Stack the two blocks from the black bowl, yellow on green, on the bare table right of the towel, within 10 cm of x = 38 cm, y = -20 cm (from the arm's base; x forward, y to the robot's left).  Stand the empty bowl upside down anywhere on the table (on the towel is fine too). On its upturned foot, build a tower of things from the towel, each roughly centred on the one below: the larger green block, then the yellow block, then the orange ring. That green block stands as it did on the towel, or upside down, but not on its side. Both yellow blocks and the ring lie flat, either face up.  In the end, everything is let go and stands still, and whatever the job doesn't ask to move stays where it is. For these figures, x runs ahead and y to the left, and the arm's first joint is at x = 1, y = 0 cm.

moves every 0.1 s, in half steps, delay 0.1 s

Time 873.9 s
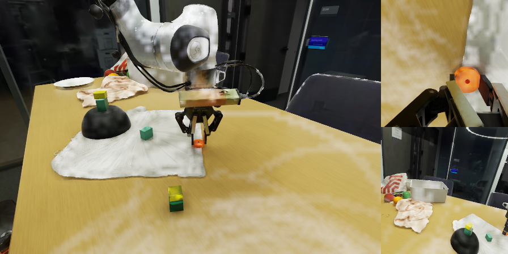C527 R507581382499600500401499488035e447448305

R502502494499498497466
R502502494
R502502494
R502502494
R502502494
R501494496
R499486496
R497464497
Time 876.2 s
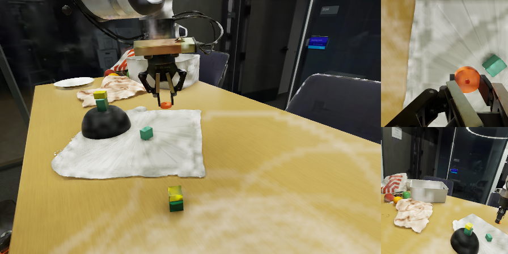C527 R480553395502600501401502484035e430437297

R396470512498510506490
R413474506498510506490
R409474506498510506490
R407474505496510505490
R397472508496508505490
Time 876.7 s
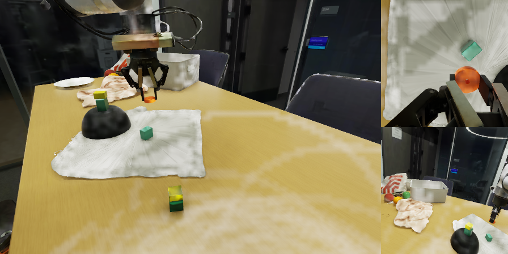C527 R467551400502600501401502484035e426436296

R416474504496508505490
R413474506496508505490
R413472507496510505490
R402470512496510505490
R421474506496508505490
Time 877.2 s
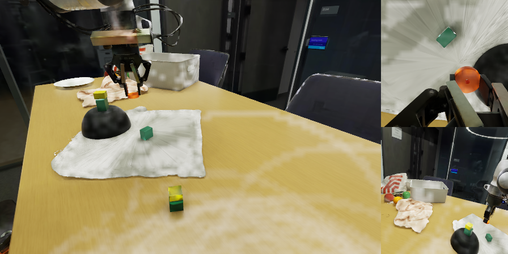C527 R452549404501600501401502484035e423435296

R418470511497508503490
R415470512497508503490
R414470514497508503490
R414472514494508504490
R424474511494508504490
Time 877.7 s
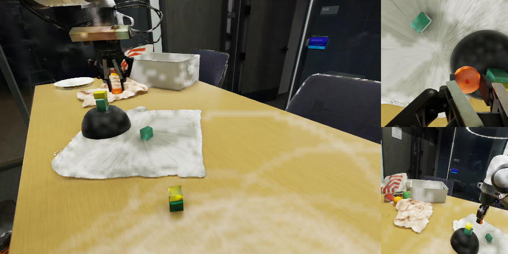C527 R438546408501600502401501484035e420435297

R437478510495508502490
R449482507495508502490
R458490504495508502490
R463494504495508502490
R467496503493508502490
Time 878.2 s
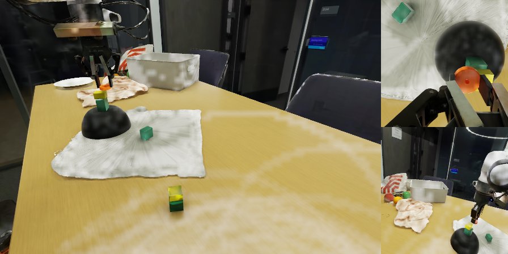C527 R430544411501600502401501484035e419435297

R469498504493508502490
R471498505493508502490
R473502503493506502490
R478504503494506500490
R483502500494506500490
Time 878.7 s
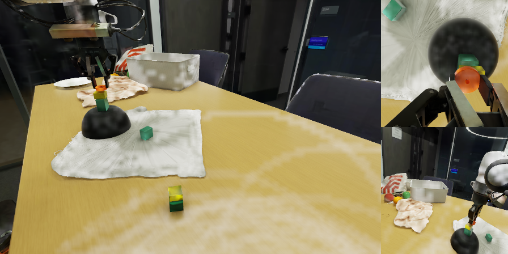C527 R427545411500600502401500485035e419436298

R485498499496506501490
R489496500496506501490
R489494500496506501490
R489494500496506501490
R489494500496506501490
R489494500496506501490
R489494500496506501490
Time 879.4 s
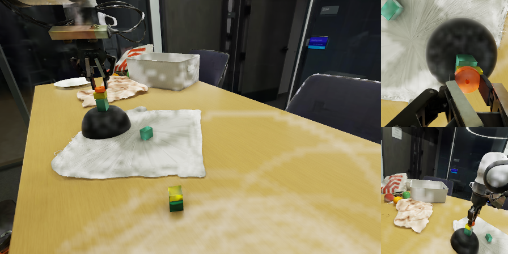C527 R426546412500600501401500485035e419436299

R492494499496506501490
R494496498
hold
hold
hold
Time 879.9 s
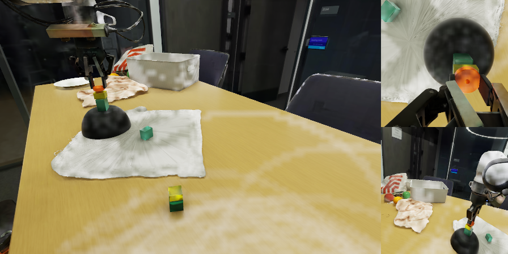C527 R425545412499600500401499487035e419436300

R500502506
R499506515
R499510515
R498516512
R500514506
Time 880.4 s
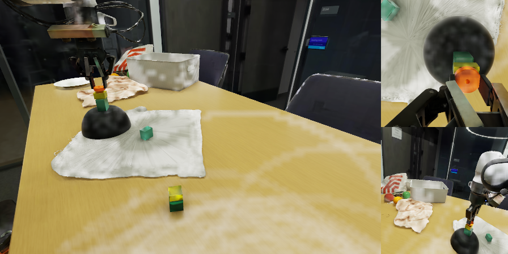C527 R425546413499600500401499488035e419437301

R501512504
R501506504
R501504503
R501504503
R501504503
R501504503
R501504503
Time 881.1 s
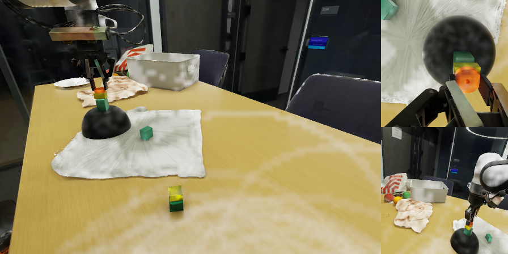C527 R425547413499600499401499488035e420437302

R501504503503500499522
R501504503503500499522
R501504503503500499522
R499502502502500501514
R499500502502500501505
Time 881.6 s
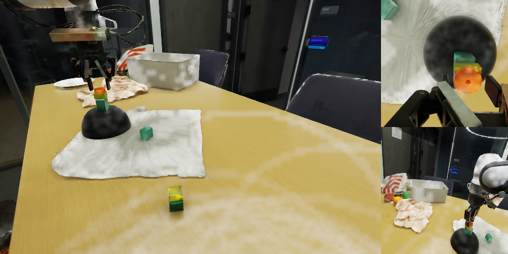C527 R425548413500600499401499488057e420437302

R499496502
R499496502
R499494502
R499494502
R499494502
R499494502
R499494502
R499490502503500499532
R499484502502500501532
R500468500502500501528
